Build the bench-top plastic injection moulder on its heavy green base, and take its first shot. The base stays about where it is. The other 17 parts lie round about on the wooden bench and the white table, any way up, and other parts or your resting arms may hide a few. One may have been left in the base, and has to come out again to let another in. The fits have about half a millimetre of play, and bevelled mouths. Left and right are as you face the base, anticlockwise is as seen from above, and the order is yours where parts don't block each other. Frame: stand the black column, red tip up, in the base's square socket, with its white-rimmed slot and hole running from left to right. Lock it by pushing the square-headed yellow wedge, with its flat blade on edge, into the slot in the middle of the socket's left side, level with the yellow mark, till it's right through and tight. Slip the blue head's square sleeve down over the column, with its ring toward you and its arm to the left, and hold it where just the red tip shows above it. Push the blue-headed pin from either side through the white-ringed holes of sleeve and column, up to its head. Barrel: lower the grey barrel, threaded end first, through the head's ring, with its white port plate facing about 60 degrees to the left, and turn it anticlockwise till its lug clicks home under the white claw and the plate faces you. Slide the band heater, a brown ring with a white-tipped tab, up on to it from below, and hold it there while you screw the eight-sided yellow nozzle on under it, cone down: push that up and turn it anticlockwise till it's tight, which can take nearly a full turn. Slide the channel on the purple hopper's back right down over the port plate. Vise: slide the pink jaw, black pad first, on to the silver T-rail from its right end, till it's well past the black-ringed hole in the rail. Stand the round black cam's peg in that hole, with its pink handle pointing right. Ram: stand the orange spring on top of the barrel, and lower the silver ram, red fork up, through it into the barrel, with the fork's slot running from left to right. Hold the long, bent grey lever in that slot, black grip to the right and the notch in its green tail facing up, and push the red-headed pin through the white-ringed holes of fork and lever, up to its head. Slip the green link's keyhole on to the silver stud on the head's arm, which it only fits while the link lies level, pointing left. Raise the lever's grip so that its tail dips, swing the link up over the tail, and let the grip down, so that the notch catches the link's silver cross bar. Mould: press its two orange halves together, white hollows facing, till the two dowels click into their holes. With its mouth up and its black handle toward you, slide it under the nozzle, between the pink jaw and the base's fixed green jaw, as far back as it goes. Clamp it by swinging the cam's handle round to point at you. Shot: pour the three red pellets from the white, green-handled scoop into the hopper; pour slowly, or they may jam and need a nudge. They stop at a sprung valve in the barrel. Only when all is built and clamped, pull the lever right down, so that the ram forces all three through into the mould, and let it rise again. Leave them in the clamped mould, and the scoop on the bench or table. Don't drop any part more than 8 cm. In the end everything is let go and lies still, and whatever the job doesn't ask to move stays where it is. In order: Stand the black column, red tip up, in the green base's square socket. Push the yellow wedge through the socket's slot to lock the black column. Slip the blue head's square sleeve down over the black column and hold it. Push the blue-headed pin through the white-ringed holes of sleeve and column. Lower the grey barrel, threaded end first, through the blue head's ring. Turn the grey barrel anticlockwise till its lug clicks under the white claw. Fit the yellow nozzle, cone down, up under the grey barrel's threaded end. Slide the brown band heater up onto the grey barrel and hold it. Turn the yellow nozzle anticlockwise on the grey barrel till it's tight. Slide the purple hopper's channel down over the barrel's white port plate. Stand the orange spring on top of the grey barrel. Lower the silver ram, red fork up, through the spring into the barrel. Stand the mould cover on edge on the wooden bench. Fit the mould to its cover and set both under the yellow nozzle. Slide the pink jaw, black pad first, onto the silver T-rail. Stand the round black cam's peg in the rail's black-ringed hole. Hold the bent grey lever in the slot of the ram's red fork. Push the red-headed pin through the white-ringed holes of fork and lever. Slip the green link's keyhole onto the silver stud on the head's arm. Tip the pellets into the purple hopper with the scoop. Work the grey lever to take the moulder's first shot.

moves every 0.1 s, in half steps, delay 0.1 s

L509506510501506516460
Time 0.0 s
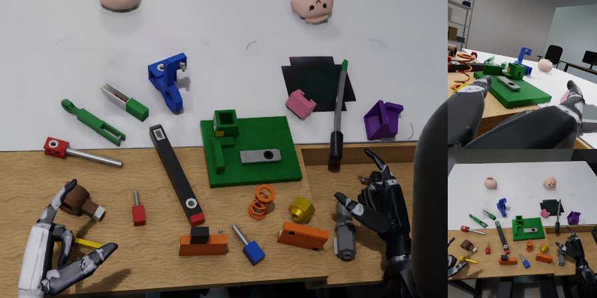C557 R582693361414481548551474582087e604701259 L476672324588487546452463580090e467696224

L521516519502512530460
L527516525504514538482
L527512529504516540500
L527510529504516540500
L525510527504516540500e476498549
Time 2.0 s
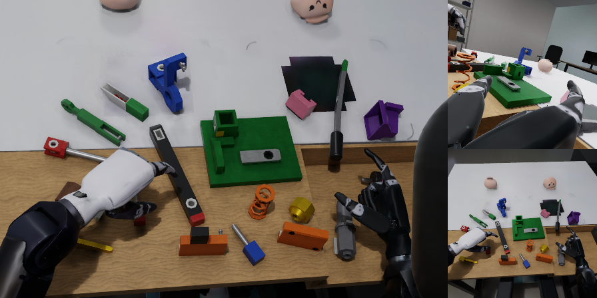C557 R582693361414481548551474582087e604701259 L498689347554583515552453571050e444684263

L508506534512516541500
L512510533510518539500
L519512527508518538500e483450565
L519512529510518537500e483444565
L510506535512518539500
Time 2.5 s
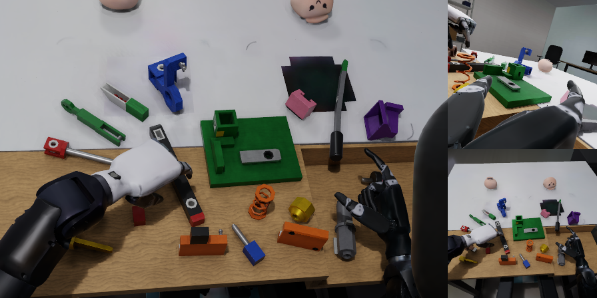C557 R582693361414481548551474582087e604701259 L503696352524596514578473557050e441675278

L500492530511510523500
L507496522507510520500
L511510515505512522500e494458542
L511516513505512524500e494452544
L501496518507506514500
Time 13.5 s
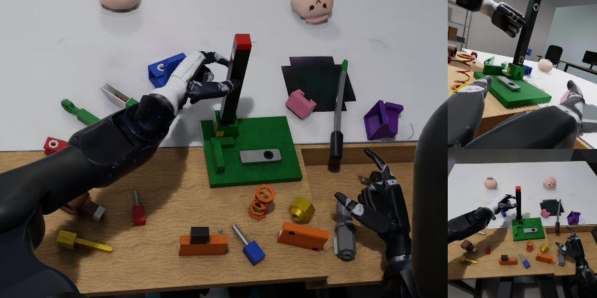C557 R582693361414481548551474582087e604701259 L526668392596524513487499599023e452647313

L500520496
L500520498e502498502
L500516500e502496502
L498510502
L498510502
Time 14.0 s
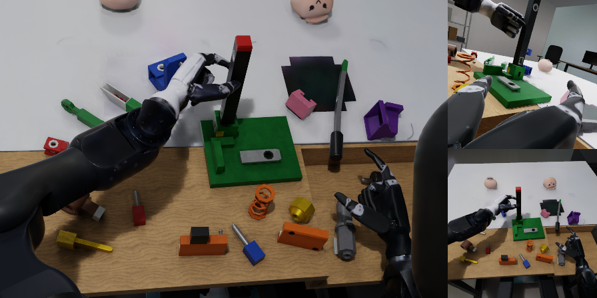C557 R582693361414481548551474582087e604701259 L526668392596523514486498599023e452647313

L496510502
L496510502
L496510502
L496508502
L496508502
L498506500
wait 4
L502500506500498502490
L501500510500496502490
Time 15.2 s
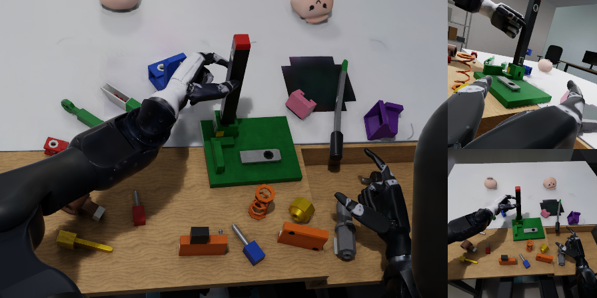C557 R582693361414481548551474582087e604701259 L526668392596523515485498599023e452647313

L500502504498492502490
L500496494500492500490
L511494489500508498490
L516494491500520498490
L512494499500516498490
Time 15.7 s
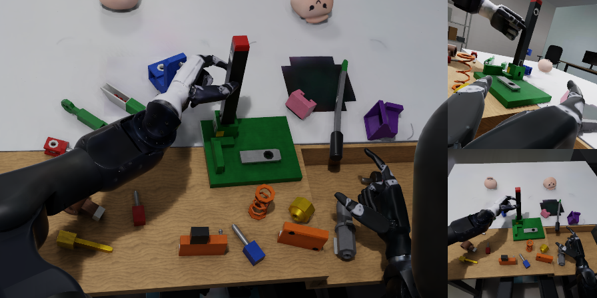C557 R582693361414481548551474582087e604701259 L526670393595526519481499598023e453647313

L510492502502506498490
L508492498
L504494494502498500490
L502500496
L506506494
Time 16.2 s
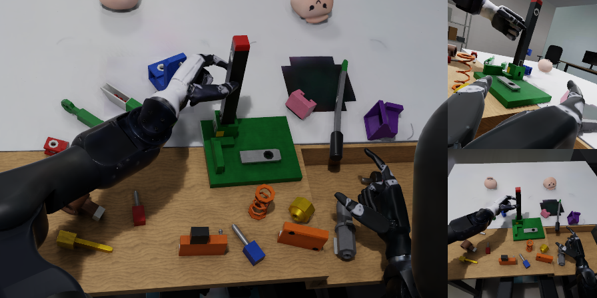C557 R582693361414481548551474582087e604701259 L526670393596525515485499599023e453647313

L506506494
L504504496
hold
hold
hold
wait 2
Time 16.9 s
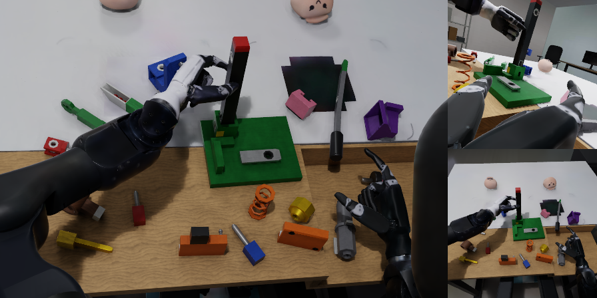C557 R582693361414481548551474582087e604701259 L526671393595525516484499599023e453648313

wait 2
L498496500500500498490
L496492500498500496490
L496498496502494496490
L496504494506490498490
L504512492504494502490
L510514497500498506490
L510510502496504506490
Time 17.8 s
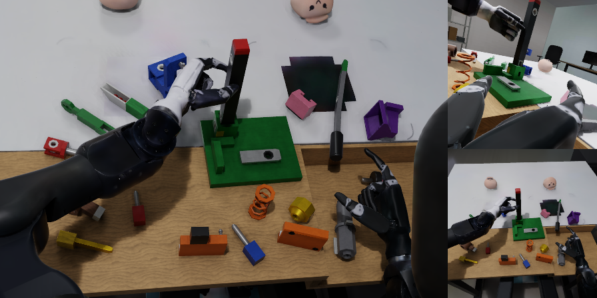C557 R582693361414481548551474582087e604701259 L526671392595524521480496598023e453649312

L508512504492512506490
L498512506490512499490
L490512503492508496490
L490516501496504494490
L488518499502500494490
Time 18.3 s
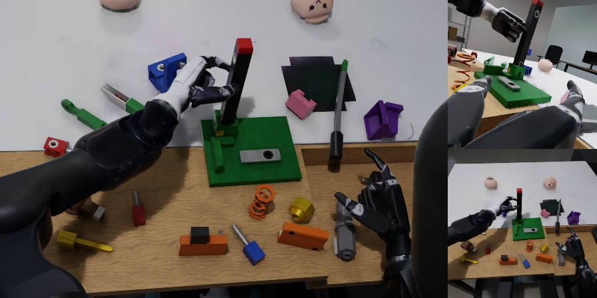C557 R582693361414481548551474582087e604701259 L527672393596524514486498599023e454649313

L492524496504496498490
L498528492504494504490
L502528492500494508490
L504526494495494512490
L500528498490496509490
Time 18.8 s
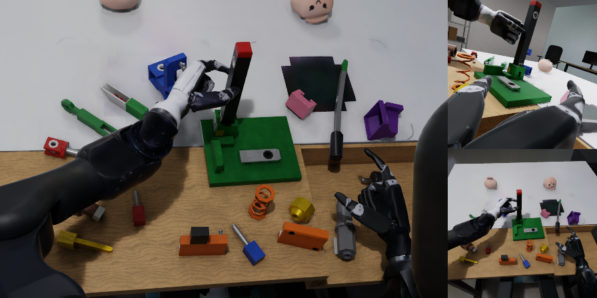C557 R582693361414481548551474582087e604701259 L527673393596521517484494599023e455652312

L498532502488500507490
L496534504488504501490
L492538506488504497490
L492542498492504498490
L491544490496504500490
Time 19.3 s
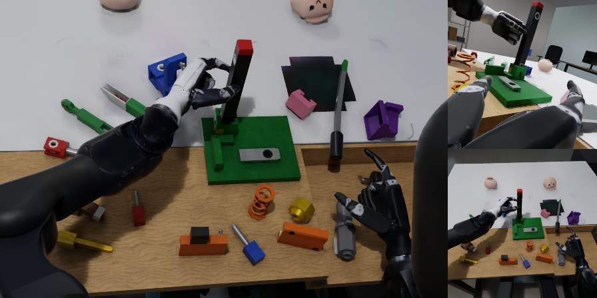C557 R582693361414481548551474582087e604701259 L527673394597521515485495599023e456651313

L491544490
L493544490492498508490
L496542492491496514490
L496542492489498511490
L496540492490500509490
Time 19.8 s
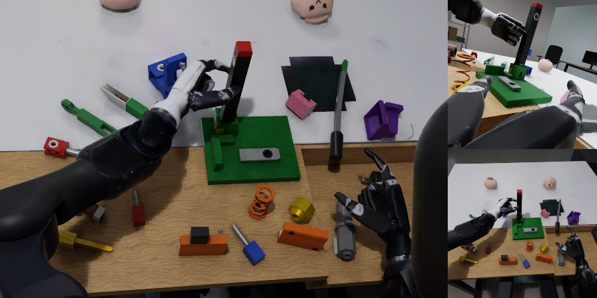C557 R582693361414481548551474582087e604701259 L527674394597519516485494599023e456653312

L497538490492500510490
L497538490492500510490
L494540492490500507490
L494538492490500507490
L494538492492500508490
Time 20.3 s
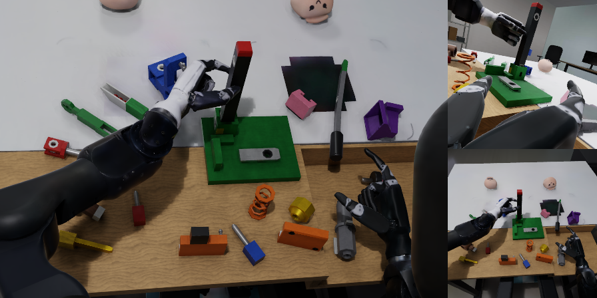C557 R582693361414481548551474582087e604701259 L527674394597520517484494599023e456653313

L497538490492500508490
L494538492490500507490
L494540492490500507490
L494538492492502508490
L497538490492502508490
L494538492490500507490
L490520498492504502490
L486500503492510494490
L486506501496504496490
L488512499502496498490
L498514498502496504490
L504516498500498508490
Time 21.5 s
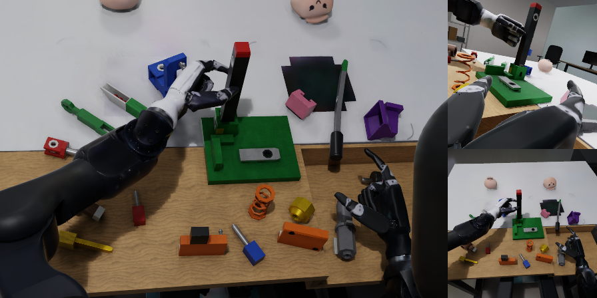C557 R582693361414481548551474582087e604701259 L526674394598517513488495599023e456653312

L504514502496502510490
L502514504490504507490
L494514506490506501490
L488516507490506498490
L486518503494502496490
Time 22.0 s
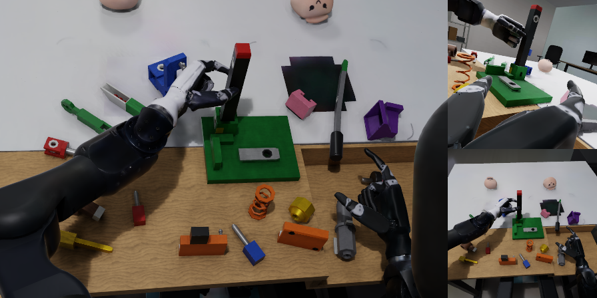C557 R582693361414481548551474582087e604701259 L527675394597520511490496599023e456653313

L486522501500498496490
L490524498502496500490
L496526494504494504490
L500522494502492508490e501518490
L502516494498492508490e498510494
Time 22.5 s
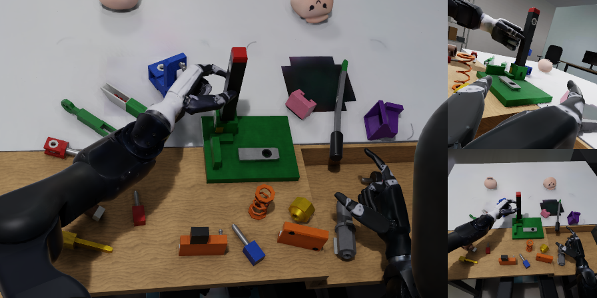C557 R582693361414481548551474582087e604701259 L526678394598518512489494599023e457655312

L500518500492496506490
L496518504488500503490
L494520506488504501490
L492522508490504498490
L492526502496502496490
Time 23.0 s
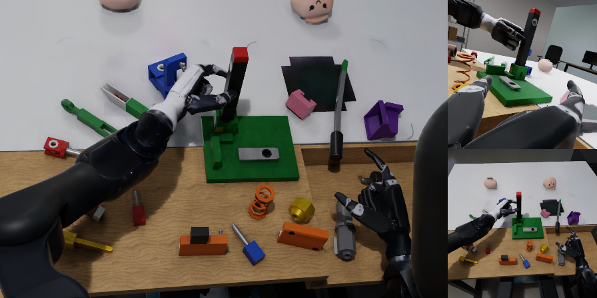C557 R582693361414481548551474582087e604701259 L526678394597519512489496599023e457656312

L492528496500502496490
L494528494498500502490
L494526496494496510490
L494526498494496510490
L496526496494498510490e498508496
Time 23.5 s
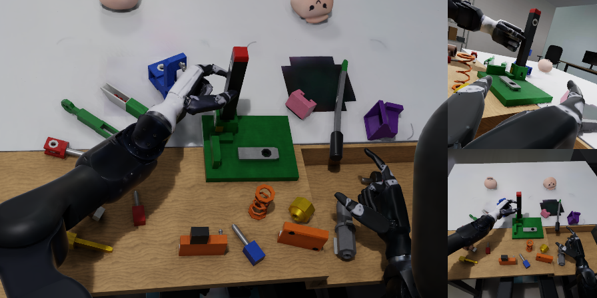C557 R582693361414481548551474582087e604701259 L527678395598515512489495599023e458657312

L494526496494500508490
L492526496494500506490
L492526496494500504490
L492526498494498504490
L492524498494498504490
L494526496494500504490
L494526496494500504490
L492524496494500504490
L492524496494498504490
L492524498494498504490
L494524496494500504490
L494524496494500506490
L494514500496500502490
L494504504500500500490
L494504504
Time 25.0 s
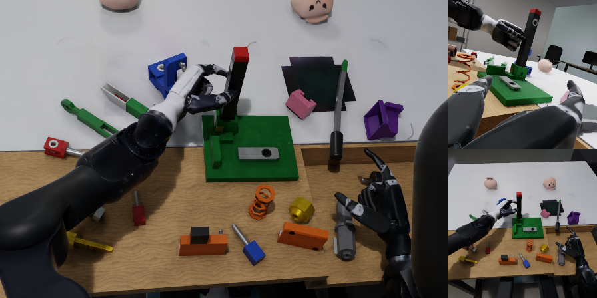C557 R582693361414481548551474582087e604701259 L527678395598517512489494599023e458658311

L496506502
L496506502
L496506502
L494506502
L496506502
L496506502
L496506502
L496506502
L496506502
L496506502
L496506502
L496506502
L498500502
L500494500500500498490
L500496500
hold
hold
L500496502
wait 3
L500498500500500500530
L500498500500500500530
L500498500500500500519
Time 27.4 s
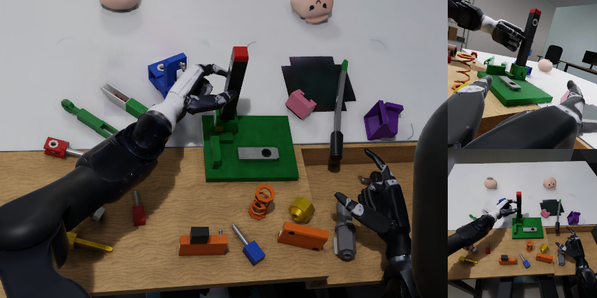C557 R582693361414481548551474582087e604701259 L526678395598516512489494599031e458658311

L504496498500502500505
L504496498
L504496498
L502496498
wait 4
L480488497
L458474496
L436470489
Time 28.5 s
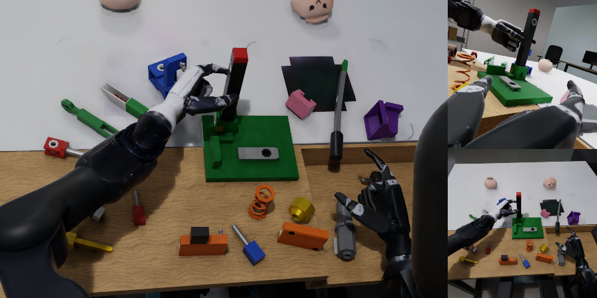C557 R582693361414481548551474582087e604701259 L526678394598516511490495599041e457657311

L421470486502498504500
L419488470501500512500
L428506454501504518500
L431516446501506520500
L450518465501502514500e460494464
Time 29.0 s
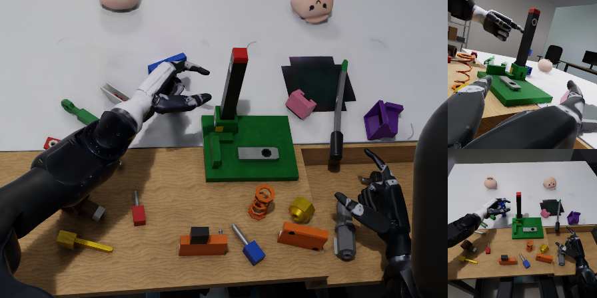C557 R582693361414481548551474582087e604701259 L514672389597521510492493599041e446652306

L452518466501502516500e462494462
L450522451499504518500
L447522439499506520500
L452516464499502514500
L452518462499502516500
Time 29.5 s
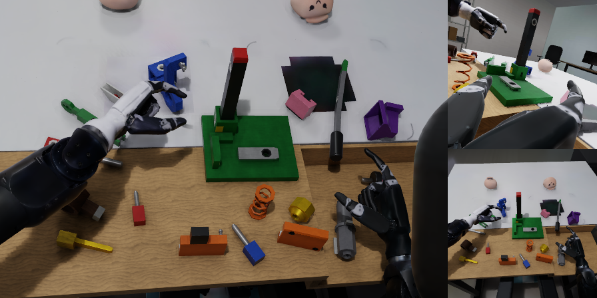C557 R582693361414481548551474582087e604701259 L503676377593535506498491600041e435648296

L450520451501504518500
L443522439501504522500
L454516462499502514500
L454514462499502516500
L452516452501504520500
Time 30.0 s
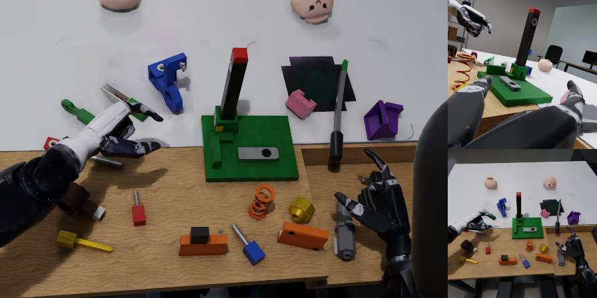C557 R582693361414481548551474582087e604701259 L494680368588547503502490599041e427643288

L445520439501504522500
L454514462499500514500
L454514460499500516500
L452516452501502520500
L443520441499504524500
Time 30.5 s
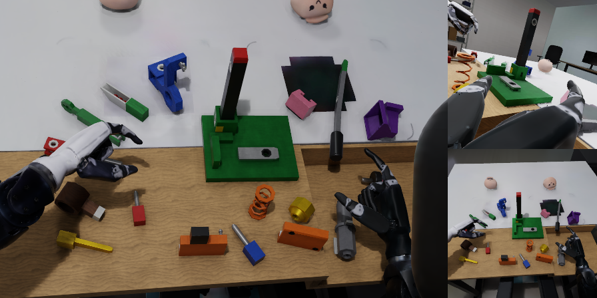C557 R582693361414481548551474582087e604701259 L486684357580559500508490599041e422638280

L454514462499500516500
L456514462499500516500e484486459
L454520452499502522500e482482455
L445530437497502524500
L458520458497500516500
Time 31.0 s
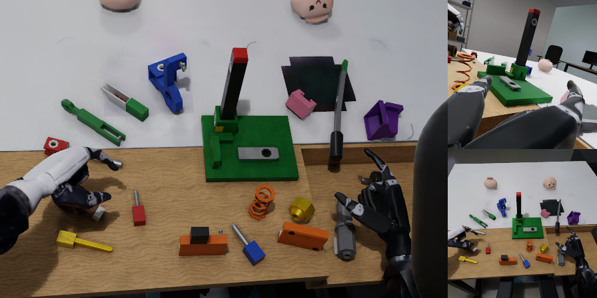C557 R582693361414481548551474582087e604701259 L477687348571571498512491599041e418634272

L456520462497500518500
L454524458499504522500
L450528451499502524500
L460520466499500516500
L467518474497500514500
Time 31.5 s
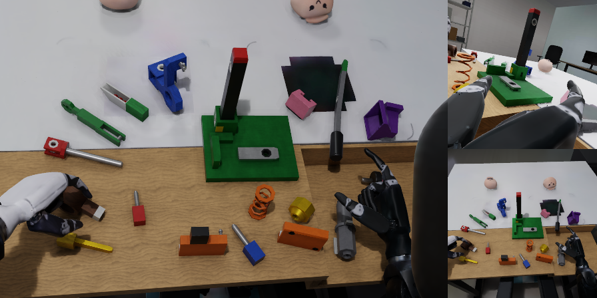C557 R582693361414481548551474582087e604701259 L467693338557582496516494598041e415629265

L471518481499500514500
L473520481499500514500
L479518483498500510500
L483514487498500508500
L485510489500500508500
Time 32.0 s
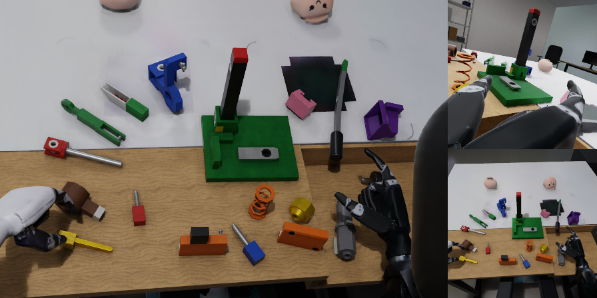C557 R582693361414481548551474582087e604701259 L462697333548587494517497598041e415627262

L485510489500500508500
L485510489500500506500
L486510491500500506500
L488510491
L492506496
